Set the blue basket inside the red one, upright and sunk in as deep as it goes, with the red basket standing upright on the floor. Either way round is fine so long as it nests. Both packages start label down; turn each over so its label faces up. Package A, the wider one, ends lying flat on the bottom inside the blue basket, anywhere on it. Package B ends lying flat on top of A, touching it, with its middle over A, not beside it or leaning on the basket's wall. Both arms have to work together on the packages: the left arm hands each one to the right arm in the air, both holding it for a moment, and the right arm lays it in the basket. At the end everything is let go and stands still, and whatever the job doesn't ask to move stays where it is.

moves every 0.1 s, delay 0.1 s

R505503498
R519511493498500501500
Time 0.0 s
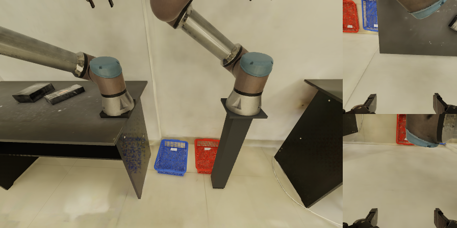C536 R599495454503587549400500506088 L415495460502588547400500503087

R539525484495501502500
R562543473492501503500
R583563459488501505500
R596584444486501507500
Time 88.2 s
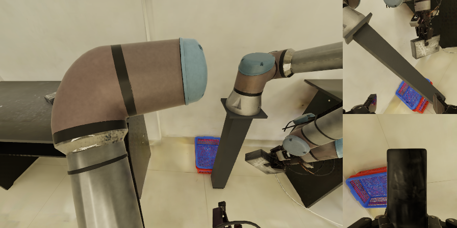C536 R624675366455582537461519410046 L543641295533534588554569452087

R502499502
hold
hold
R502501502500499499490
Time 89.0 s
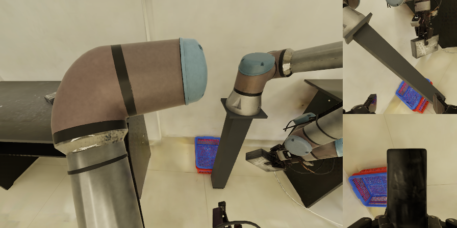C536 R626677369455581537468524408046 L543641295533534588554569453087

R513548579518464492490
R505557596522458492490
R492563610525453492490
R489550589520463494490
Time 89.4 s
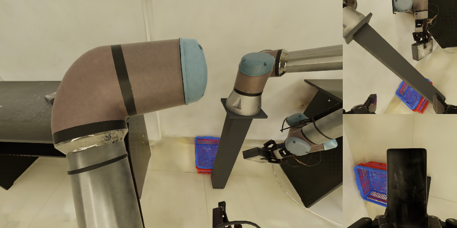C536 R630689389449579534499539408046 L543641295533534588554569453087

R474553594521460495490
R457556598523458496490
R437561604526453497490
R444549582521462498490
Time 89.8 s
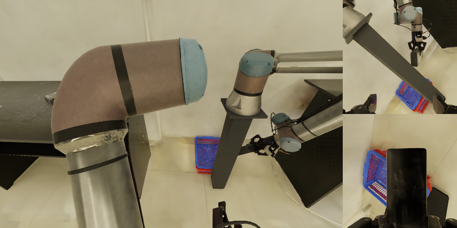C536 R624702412441575530531555422046 L543641295533534588554569453087

R428550579522461499490
R414550571523460501490
R399552565524458502490
R416541548519467502490
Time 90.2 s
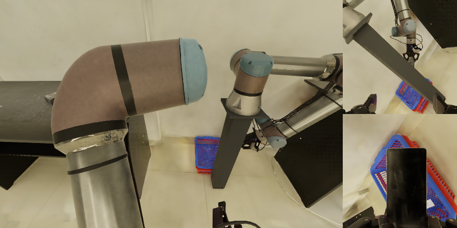C536 R606714432433571522554567449046 L543641295533534588554569453087

R410538538518468503490
R411535527517470503490
R411532519516472504490
R419528512514475504490
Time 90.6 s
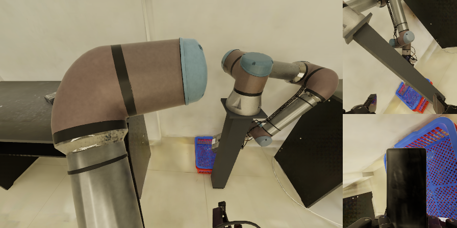C536 R585723441426566514563574476046 L543641295533534588554569453087

R436522506511481503490
R457514502507487502490
R474509500504493502490
R485505499502496501490
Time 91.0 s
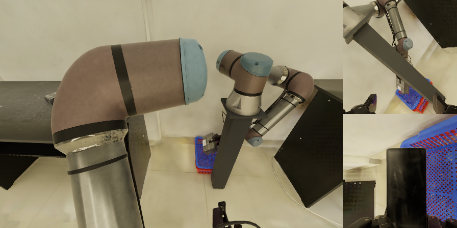C536 R571728443423563508563577493046 L543641295533534588554569453087

R492503499
R495501499
R496501499
R497500499
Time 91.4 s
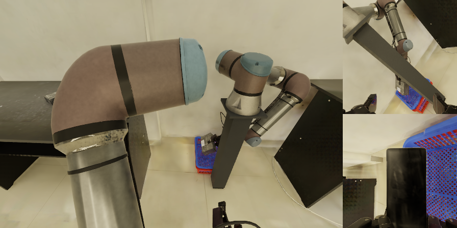C536 R570729443423563507563578494046 L543641295533534588554569453087

R498500499
hold
hold
hold
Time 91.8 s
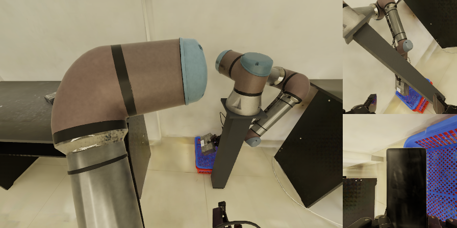C536 R569729443423563507563578494046 L543641295533534588554569453087

L495496498
L480487491498500502500
L457472483496500503500
L428453474494501505500
L398436470492502508500
L412445476493502507500
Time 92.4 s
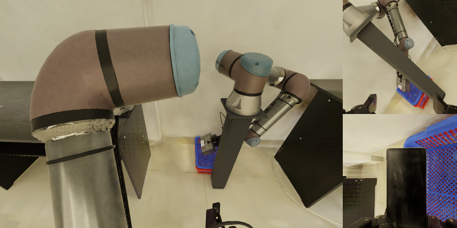C536 R569729442423563507563578494046 L528632289532539586551569449087

L391435480492502509500
L371427489491503511500
L392440494493503510500
L372431505492504512500
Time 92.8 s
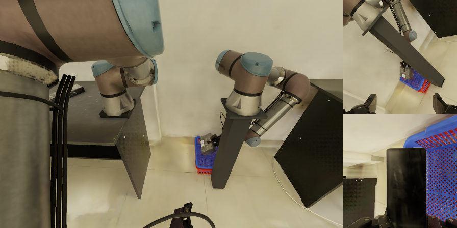C536 R569729442423563507563578494046 L504618285531546583546569444087

L404450508494503510500
L384441522493503513500
L412456520494503510500
L391447536493504513500
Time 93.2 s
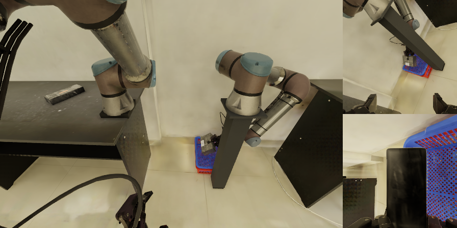C536 R569729442423563507563578494046 L478605288528553580538570440087

L377442553493505516500
L399453547494504514500
L392451564495505517500
L395454577495506518500
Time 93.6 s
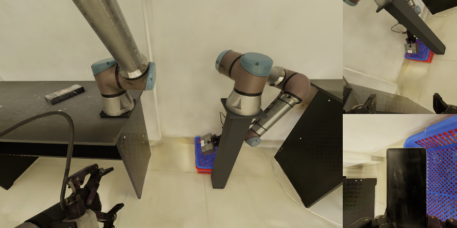C536 R569729442423563507563578494046 L452592298525561576527570435087

L418465564497505515500
L421467574497505516500
L430471577498505516500
L436475579498505516500
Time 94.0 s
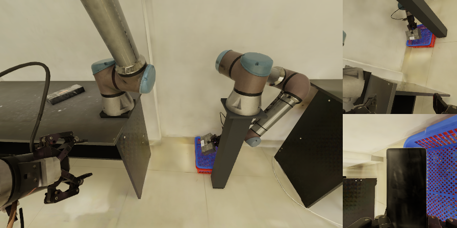C536 R569729442423563507563578494046 L429582317518566573513571431087

L447479573499505515500
L461486557499504512500
L475491538500503508500
L486495523500502505500
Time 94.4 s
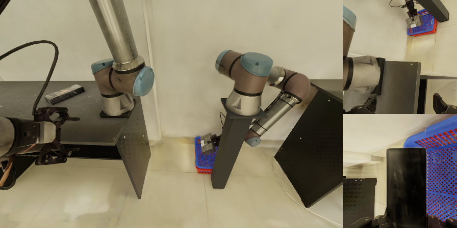C536 R569729442423563507563578494046 L419578331514568572504572431087

L493498512
L497499506
L498500503
L499500501
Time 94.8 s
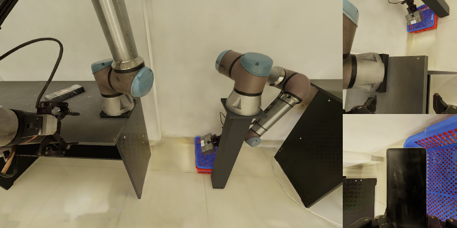C536 R569729442423563507563578494046 L417578334513569572502572431087

hold
L498500500499501500500
L493501499498504500500
L485502497497508501500
L475504496495513502500
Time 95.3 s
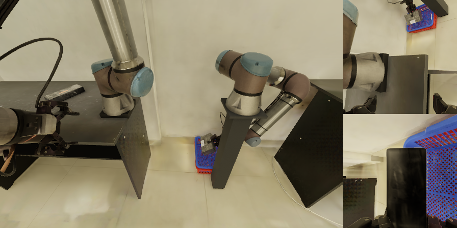C536 R569729442423563507563578494046 L416578334514569571500571430087

L463506496493519504500
L451508497492525506500
L439509500490531508500
L428509504489536509500
